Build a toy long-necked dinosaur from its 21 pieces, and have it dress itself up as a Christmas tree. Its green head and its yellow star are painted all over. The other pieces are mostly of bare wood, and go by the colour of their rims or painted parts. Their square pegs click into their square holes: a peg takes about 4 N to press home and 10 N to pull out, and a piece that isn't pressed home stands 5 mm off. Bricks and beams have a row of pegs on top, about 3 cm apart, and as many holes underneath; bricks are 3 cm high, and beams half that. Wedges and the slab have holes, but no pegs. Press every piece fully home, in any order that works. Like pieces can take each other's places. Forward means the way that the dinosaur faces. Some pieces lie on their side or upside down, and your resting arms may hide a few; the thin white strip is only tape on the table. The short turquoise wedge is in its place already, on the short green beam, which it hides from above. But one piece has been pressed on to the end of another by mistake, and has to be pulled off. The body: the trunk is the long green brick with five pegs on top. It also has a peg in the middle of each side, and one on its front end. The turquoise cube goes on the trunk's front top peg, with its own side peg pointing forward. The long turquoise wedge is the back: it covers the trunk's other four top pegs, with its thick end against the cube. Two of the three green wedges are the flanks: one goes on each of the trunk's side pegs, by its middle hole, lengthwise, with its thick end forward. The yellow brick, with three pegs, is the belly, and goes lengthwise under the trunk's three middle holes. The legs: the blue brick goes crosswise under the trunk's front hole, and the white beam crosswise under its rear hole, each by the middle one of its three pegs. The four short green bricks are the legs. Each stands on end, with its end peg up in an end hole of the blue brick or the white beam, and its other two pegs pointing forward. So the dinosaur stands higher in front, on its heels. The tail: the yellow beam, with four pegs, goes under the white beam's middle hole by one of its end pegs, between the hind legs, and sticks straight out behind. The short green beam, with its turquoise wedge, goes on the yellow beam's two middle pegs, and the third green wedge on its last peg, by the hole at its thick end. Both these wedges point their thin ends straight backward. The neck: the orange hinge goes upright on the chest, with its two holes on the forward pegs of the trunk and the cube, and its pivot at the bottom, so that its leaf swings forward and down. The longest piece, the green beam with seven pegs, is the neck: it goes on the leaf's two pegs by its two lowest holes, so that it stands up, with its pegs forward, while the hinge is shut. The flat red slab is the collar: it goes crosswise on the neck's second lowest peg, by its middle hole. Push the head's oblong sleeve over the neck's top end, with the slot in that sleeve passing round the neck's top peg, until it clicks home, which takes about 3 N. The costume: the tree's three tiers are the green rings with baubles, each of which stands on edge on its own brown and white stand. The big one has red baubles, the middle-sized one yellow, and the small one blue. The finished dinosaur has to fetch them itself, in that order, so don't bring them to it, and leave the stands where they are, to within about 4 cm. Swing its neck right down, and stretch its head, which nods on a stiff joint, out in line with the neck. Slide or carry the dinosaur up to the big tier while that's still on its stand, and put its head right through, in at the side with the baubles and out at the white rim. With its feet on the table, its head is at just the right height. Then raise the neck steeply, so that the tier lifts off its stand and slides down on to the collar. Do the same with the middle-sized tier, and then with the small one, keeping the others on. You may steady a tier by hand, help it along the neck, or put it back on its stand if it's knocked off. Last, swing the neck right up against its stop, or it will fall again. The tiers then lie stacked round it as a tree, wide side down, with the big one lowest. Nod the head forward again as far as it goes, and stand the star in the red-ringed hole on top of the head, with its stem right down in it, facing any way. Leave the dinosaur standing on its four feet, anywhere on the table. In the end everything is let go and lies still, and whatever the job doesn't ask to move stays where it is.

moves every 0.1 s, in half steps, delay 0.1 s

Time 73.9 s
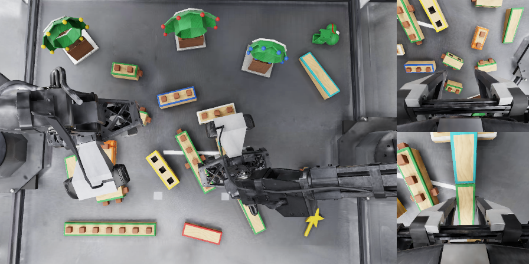C585 R521674253496598521597498524031 L459642265498600499403498475051

R496492499
R496492499
R496492499
R496494499
R496494501
R496494499
R498496498
R498496500
R498496498
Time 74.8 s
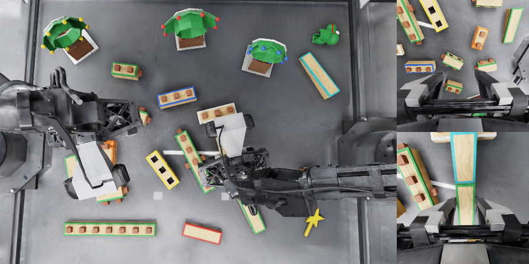C585 R520673253496598521597498524031 L459642265498600499403498475051

R498496500
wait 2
R498496500
hold
R500498500500500502522 L515510476500488502500
R500498500500500502522 L531518452500474502500
R500498500500500500518 L536516449502476500500
L543514444501476496500
R504506499 L548514440501472496500
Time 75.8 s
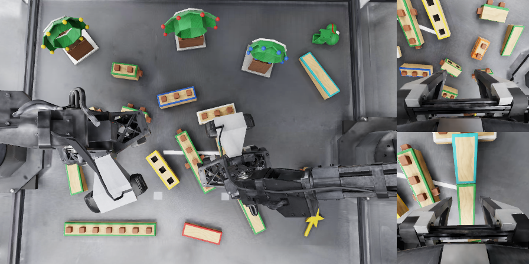C585 R520672253495598521597499525051 L462646257496600499409496460051

R500504498 L542512448501476496500
R503480493 L543512444501476496500
R508458488 L548514440501470496500
R503450487 L543510445501476496500
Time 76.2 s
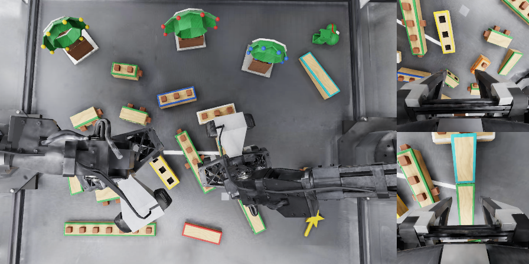C585 R520671253496598521597499524051 L468649249496600499416496445051

R499444496 L545510443501476494500
R500440508 L548512440501470494500
R498446511 L544508447501476494500
R499452535 L542506450501478496500
